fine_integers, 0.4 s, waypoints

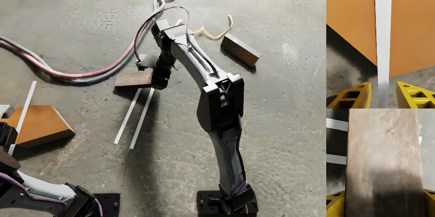R 456 2 83, 8 25 -96, 99 -12 5, 71. L 198 495 93, 0 0 -100, 0 -100 0, 26. Camera 18 15 702, 43 -5 -90, -2 -100 4
45579,176,8316,-22333,-19836,-3450,7062,19825,49522,9255,31385,47,1,2643

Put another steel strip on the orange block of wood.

45575,170,8300,-22346,-19846,-3440,5148,25097,35628,11043,31333,-2153,-99,3230
